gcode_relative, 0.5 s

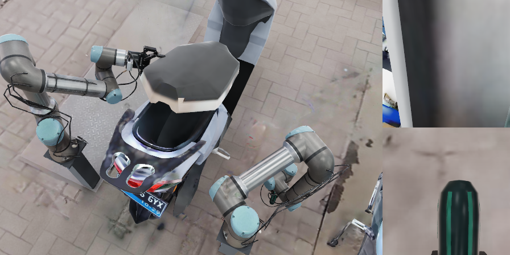R 389 -632 120, -19 0 -98, 1 100 0, 33. L 475 124 878, 43 -87 -26, -51 0 -86, 72. Camera -351 -410 2066, 43 20 -88, 42 -91 0

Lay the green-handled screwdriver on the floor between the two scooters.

T1 G91 G1 X0.2 Y-0.7 Z-29.7 A0.0 B0.0 C0.0 S0.0
T2 G91 G1 X-16.4 Y0.8 Z-24.9 A0.0 B-4.9 C0.2 S31.7
